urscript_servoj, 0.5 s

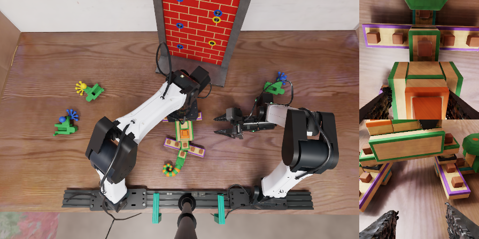R joints -5 106 45 -36 -71 -98, 262 -115 70, 4 94 -35, 100 -5 0, 43. L joints -41 110 91 -71 0 -44, 280 21 112, 1 2 -100, 6 -100 -2, 45. Camera 0 21 873, 34 1 -94, 0 -100 -1
servoj([-0.0831, 1.8516, 0.7873, -0.6262, -1.2349, -1.7047]) # right
rq_move(136) # right
servoj([-0.7193, 1.9124, 1.5820, -1.2475, -0.0051, -0.7673]) # left
rq_move(132) # left

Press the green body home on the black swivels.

servoj([-0.7208, 1.9039, 1.5880, -1.2388, 0.0087, -0.7690]) # left
rq_move(129) # left
